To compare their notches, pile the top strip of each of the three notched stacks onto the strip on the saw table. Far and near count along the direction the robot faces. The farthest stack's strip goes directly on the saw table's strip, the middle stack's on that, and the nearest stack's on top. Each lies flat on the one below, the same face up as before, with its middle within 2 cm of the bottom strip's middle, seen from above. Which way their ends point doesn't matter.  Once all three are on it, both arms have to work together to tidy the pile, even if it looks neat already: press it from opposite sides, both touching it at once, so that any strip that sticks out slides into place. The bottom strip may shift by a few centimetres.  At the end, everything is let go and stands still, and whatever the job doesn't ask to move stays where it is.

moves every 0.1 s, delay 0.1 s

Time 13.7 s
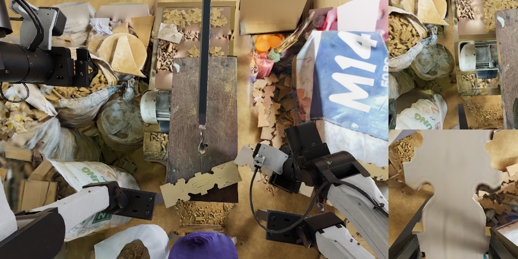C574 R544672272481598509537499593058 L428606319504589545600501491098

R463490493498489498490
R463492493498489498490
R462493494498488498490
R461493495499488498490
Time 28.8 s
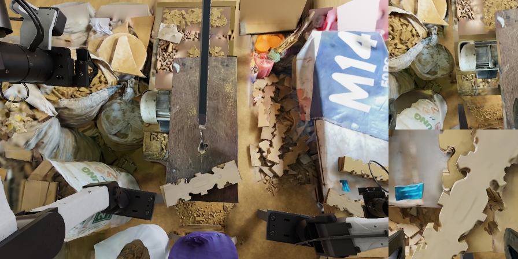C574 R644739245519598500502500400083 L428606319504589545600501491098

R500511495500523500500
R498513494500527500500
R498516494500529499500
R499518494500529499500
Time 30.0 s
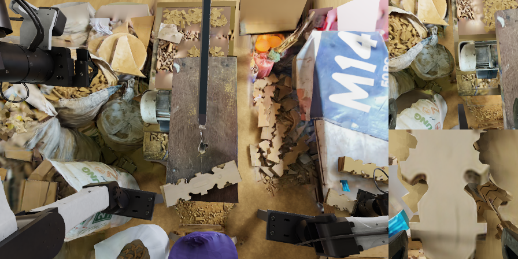C574 R643753241516598492456499410080 L428606319504589545600501491098

R501507502
R501506502
R502504501
R502502501
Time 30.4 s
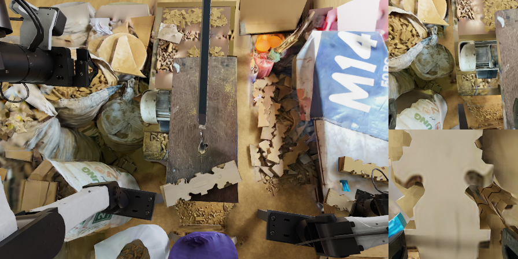C574 R642755241516598492455499410080 L428606319504589545600501491098

R502500501
R502500502
hold
hold
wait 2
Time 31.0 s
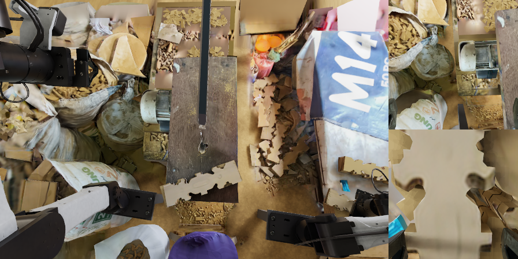C574 R643755241517598491455500411080 L428606319504589545600501491098

hold
hold
hold
hold
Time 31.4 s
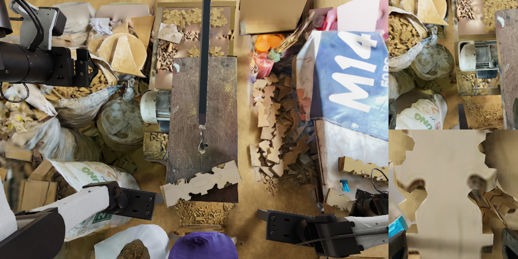C574 R643755241517598491456500410080 L428606319504589545600501491098

hold
hold
R499500500500500500460
R499500500500500501460
R498500499500500501469
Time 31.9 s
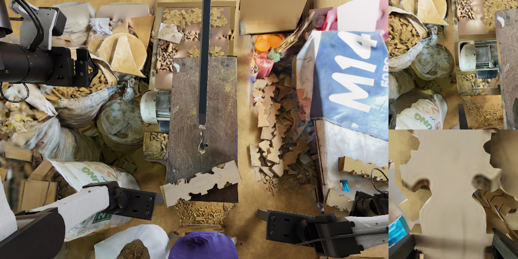C574 R643755241517598491456500410060 L428606319504589545600501491098

R498500499500500501471
R499500500500500500471
R500500500500500500471
R499494500
R499488500
R498476501500497500490
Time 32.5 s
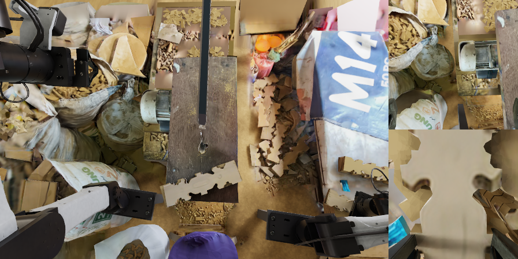C574 R643755241517598491456500410060 L428606319504589545600501491098

R501463503500495499490
R501453510500487498490
R501450516501479497490
R497454521502473496490
